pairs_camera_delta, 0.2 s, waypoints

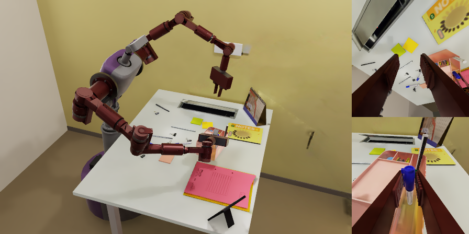R 251 123 1873, 31 -5 95, 94 16 -30, 18. L 273 -156 2038, -13 81 57, 54 54 -65, 33. Camera 1279, 0 -83 -56

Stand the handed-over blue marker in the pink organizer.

R: position x=+0 y=+2 z=+1 rotation rx=-0.1 ry=+0.0 rz=+0.0 grip=+16 | L: position x=+0 y=+0 z=+0 grip=-1
